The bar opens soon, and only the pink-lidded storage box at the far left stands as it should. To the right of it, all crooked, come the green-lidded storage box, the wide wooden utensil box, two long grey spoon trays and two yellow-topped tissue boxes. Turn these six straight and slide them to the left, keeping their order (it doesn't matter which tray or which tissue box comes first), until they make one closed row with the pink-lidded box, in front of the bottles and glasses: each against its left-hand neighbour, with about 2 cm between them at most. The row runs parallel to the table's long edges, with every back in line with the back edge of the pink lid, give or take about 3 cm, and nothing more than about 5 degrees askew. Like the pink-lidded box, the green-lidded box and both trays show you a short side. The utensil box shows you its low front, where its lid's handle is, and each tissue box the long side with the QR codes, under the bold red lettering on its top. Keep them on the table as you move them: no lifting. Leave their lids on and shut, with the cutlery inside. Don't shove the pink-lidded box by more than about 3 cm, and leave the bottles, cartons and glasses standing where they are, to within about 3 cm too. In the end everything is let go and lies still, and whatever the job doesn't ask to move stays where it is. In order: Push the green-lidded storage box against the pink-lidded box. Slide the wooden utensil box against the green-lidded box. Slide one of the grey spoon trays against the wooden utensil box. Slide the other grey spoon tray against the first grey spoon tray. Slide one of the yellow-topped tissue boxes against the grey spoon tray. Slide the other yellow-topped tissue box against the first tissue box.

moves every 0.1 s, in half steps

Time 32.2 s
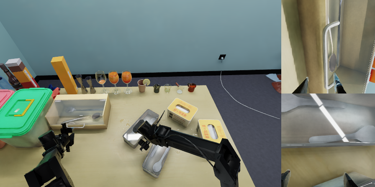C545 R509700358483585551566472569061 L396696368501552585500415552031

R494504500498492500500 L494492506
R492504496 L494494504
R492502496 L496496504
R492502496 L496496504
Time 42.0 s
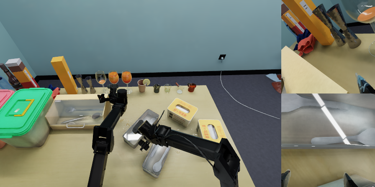C545 R508700358481585549564472572061 L430684431418514555552558563088

L436486462500480504500
L433484456498478506500
L429484449497474508500
L448484461497476508500
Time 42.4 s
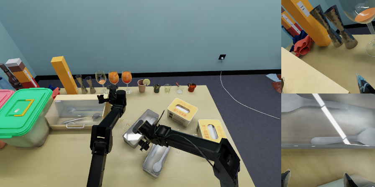C545 R508700358481585549564472572061 L430684431421514559556555561089

L464484474497478508500
L485484483498482506500
L505482490500486504500
L501486490500488504500
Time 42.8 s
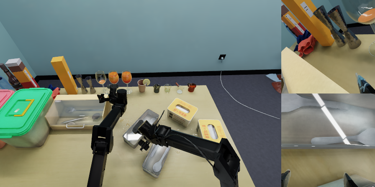C545 R508700358481585549564472572061 L431683430419514557553557562089

L515488487500494502500
L525494486
L531494484
L523492489
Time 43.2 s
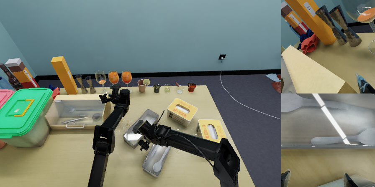C545 R508700358481585549564472572061 L435682428417513555551559563088

L515486489
L511488487
L511488487
L515488489
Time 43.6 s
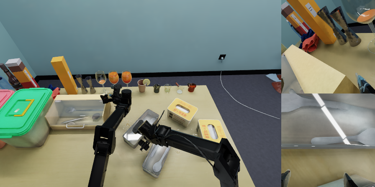C545 R508700358481585549564472572061 L437680427417512554550558564088

L515490489
L513490489
L513490489
L508490493
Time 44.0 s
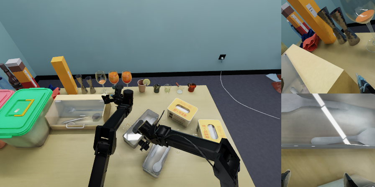C545 R508700358481585549564472572061 L440679425417512554550558564088

L502492496
L498494496
L498494498
L498494498
L498492498
L500494498
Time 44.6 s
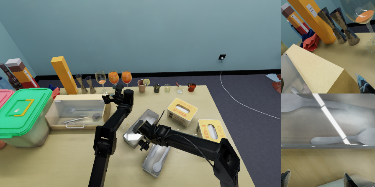C545 R508700358481585549564472572061 L440679425417513554551558564088

L500496498
hold
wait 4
L501496480498506494500
L501494460499510490500
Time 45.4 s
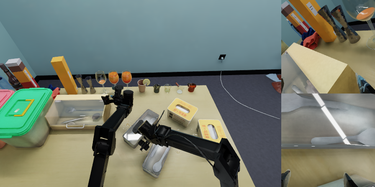C545 R508700358481585549564472572061 L440679422418515555552559562088

L504488444499514484500
L506488436501516480500
R507512514 L506492432499518480500
R514524531500498500500 L506496432497518480500
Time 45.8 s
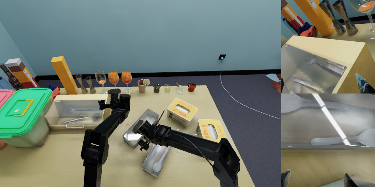C545 R509701359481585549563472572061 L439675408425524562563553557088

R519536547500496500500 L504498432497518480500
R522540558500494500500 L502500432497518480500
R511534553500492500500 L502500432497516480500
R501528548500492500500 L500502432497516480500
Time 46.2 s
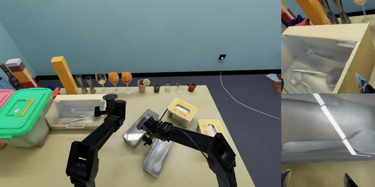C545 R513709369481586548562472573061 L439673394435534568575545549088

R481512541504490502500 L498502432495516480500
R468500536506488506500 L496504432495516482500
R451496539510478507500 L498504432497516482500
R439494548516466507500 L498506430497518482500
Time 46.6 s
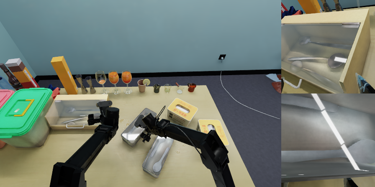C545 R508711377476584549555470578061 L438672379446541573584536541088

R429494548517460509500 L500504432497518482500
R425494545517458509500 L500504432495516482500
R421494539517458509500 L500506432495516482500
R420494533517458511500 L500508430495518484500
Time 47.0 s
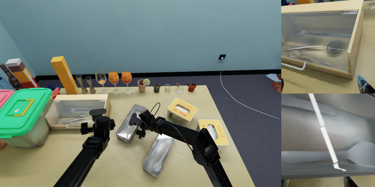C545 R496712385461578549537464586061 L437671365458547577591526533088

R418494527515460511500 L502510440497516486500
R416494525515460513500 L505510450497514488500
R415494521515462513500 L506510474496508494500
R419494515513464513500 L504508494496506498500
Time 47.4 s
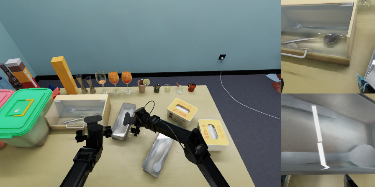C545 R482713391446571546520458589061 L437671356466550580594520528088

R441492506509474509500 L504510504
R450492499507476508500 L504508504
R452494497506478506500 L504508504
R452496495503480508500 L504508504
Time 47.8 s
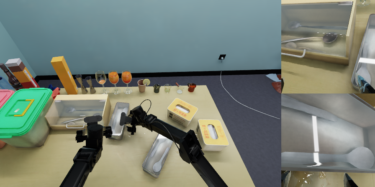C545 R474712393438566542511454588061 L437671356467550580594519527088

R460498493504482506500 L502506504
R473496490502486504500
R475496490502488504500
R475494490502490504500
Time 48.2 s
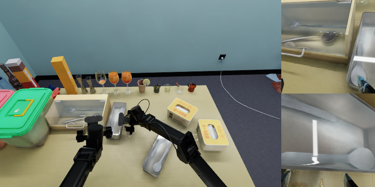C545 R471713394435564540507453588061 L437672357467551579594520526088

R473496490502488506500
R473496490500488506500
R473496490500488506500
R477496489500488504500
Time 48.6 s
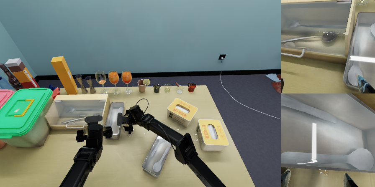C545 R468713395432563538504451587061 L437672357467551579594520526088

R479496487500490504500
R481496485500492504500
R481496485500492504500
R481496485500492504500
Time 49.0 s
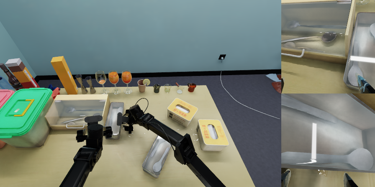C545 R468713395432563538503451587061 L437672357467551579594520526088

R481496483500494504500
R481496483500494506500
R483496485500494506500
R483496485498494504500
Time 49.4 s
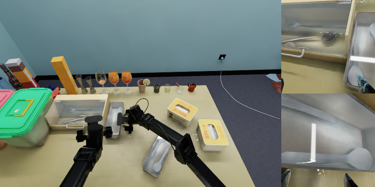C545 R468713395432562538504451587061 L437672357467551579594520526088

R483496483498494504500
R483496483498494504500
R485496485498494504500
R485496485498494504500
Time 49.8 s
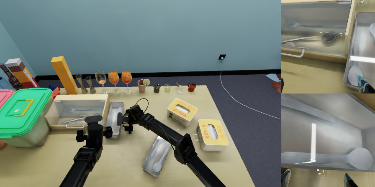C545 R468713395432563538504451587061 L437672357467551579594520526088

R485496485498494504500
R485496485498494504500
R485498485498494504500
R485496485498494504500
R485496485498494504500
R503492480496496502500
R522486475494498502500
R544478465488502497500
R568468476486512495500
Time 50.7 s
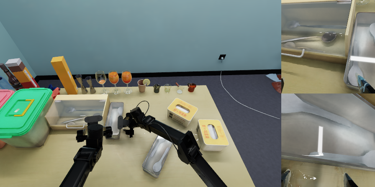C545 R470713386431565531500457590061 L437672357467551579594520526088

R581460489488520495506
R581456493490520495506
R583462491492520494506
R585468487490522493500
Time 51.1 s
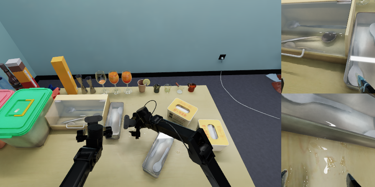C545 R482706379434569530505465593068 L437672357467551579594520526088

R583470485490522493506
R583468487492522494500
R585470485492522494506
R585474483492522494500
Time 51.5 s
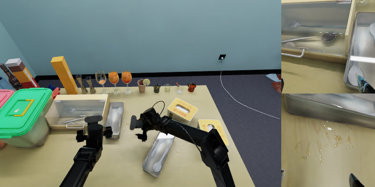C545 R493701372437572530512471595075 L437672357467551579594520526088

R585476483492522494505
R585478481493522492500
R585480479493522492506
R585484479493522492500
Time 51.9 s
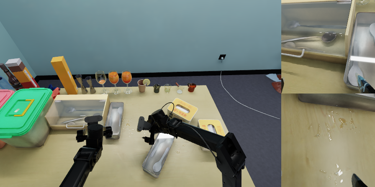C545 R503697365439574530518476595081 L437672357467551579594520526088

R588486477493522492505
R588486477493522492500
R588488476493522492500
R588492476493522492500
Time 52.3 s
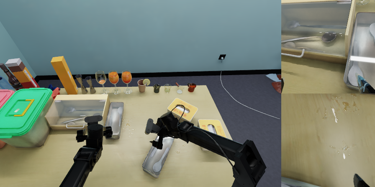C545 R516693356443576530526482595085 L437672357467551579594520526088

R588496476493522492500
R586498473493522492500
R586502473495522492500
R586504471495522492500
